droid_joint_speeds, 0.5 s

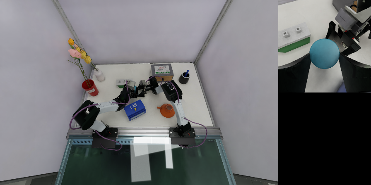R joints 27 139 76 39 -76 -22, 362 58 20, -24 97 -10, -97 -24 1, 63. L joints -42 85 34 30 -21 -8, 336 78 121, 88 -32 -34, -34 -94 1, 67. Camera -170 0 962, 50 3 -87, 0 -100 -3

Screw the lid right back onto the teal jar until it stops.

[0.00, 0.00, 0.00, 0.00, 0.00, 0.00, 0.41, 0.00, 0.21, -0.10, 0.30, -0.01, 0.00, 0.36]
